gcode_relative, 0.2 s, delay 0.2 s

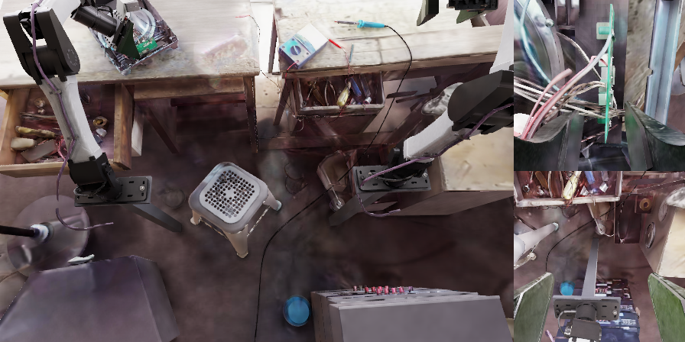R 281 -441 310, 47 2 -88, 3 -100 -1, 87. L 461 367 45, 10 -61 -79, -78 -54 32, 36. Camera -248 -8 826, 33 -1 -94, -5 -100 -1

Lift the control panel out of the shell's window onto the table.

T2 G91 G1 X-0.6 Y-3.8 Z9.2 A-3.5 B2.2 C-0.6 S36.5
